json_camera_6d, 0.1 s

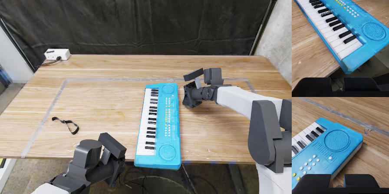R 183 31 786, -50 2 87, 80 -38 47, 0. L -84 261 591, 55 5 83, 75 40 -53, 0. Camera 621, -1 -69 -72
{"right": {"position": [0.183, 0.031, 0.786], "rotation": [-0.338, -0.925, -0.172, 0.798, -0.379, 0.468], "gripper": 0.000}, "left": {"position": [-0.084, 0.261, 0.591], "rotation": [0.359, -0.915, -0.185, 0.751, 0.401, -0.525], "gripper": 0.000}}

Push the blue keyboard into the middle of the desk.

{"right": {"position": [0.185, 0.021, 0.788], "rotation": [-0.362, -0.895, -0.260, 0.778, -0.444, 0.445], "gripper": 0.000}, "left": {"position": [-0.078, 0.259, 0.588], "rotation": [0.406, -0.863, -0.300, 0.692, 0.505, -0.516], "gripper": 0.000}}
